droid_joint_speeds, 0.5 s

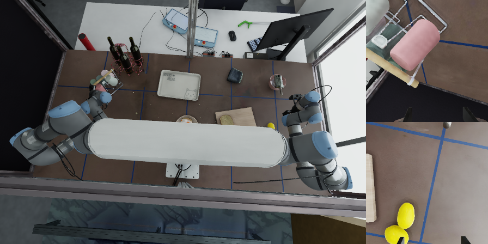R joints 85 -106 107 -92 132 -7, 362 -799 194, -10 -4 -99, 20 -98 2, 88. L joints -51 -74 -118 -90 -73 40, 447 775 218, 32 73 -60, -93 10 -36, 87. Camera -143 13 1584, 28 1 -96, 5 -100 1

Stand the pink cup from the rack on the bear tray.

[0.00, 0.00, 0.00, 0.00, 0.00, 0.00, 0.00, 0.06, 0.00, -0.02, 0.02, 0.10, 0.04, 0.01]
